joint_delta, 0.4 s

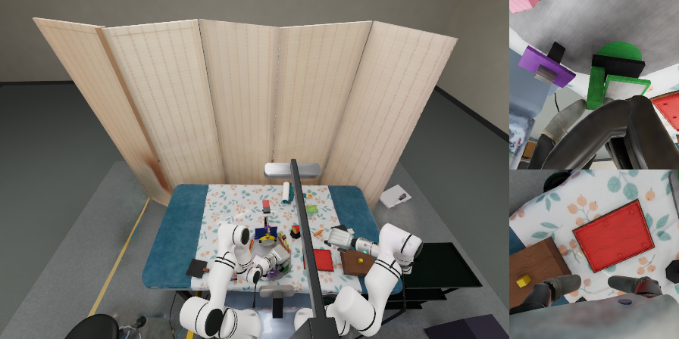R joints 58 -50 -43 -85 -104 82 1, 327 -329 185, -1 -1 -100, 52 85 -1, 31, tips 1 94 117, -11 124 144, -15 84 77, -31 79 71, -50 84 67. L joints -109 -94 10 -110 8 61 36, 281 -59 81, -41 -29 -87, 70 -71 -10, 16, tips 23 97 117, 49 113 137, 39 79 81, 55 75 68, 71 79 61. Camera -112 74 1216, 70 -1 -72, -2 -100 -1

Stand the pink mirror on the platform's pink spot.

R500498501502500502500506t500500499i500500500 L510493503511522499498484i500500500
